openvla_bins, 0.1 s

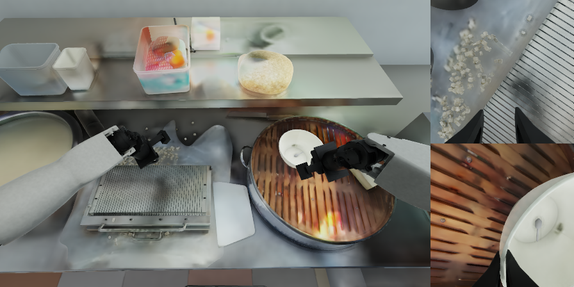R 316 72 680, -12 26 96, -32 -92 21, 5. L -236 54 812, 17 29 94, 55 76 -34, 30. Base. Camera 849, 0 -57 -82

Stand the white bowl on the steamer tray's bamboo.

136 134 130 127 130 129 0 135 122 130 128 130 134 85 128 128 128
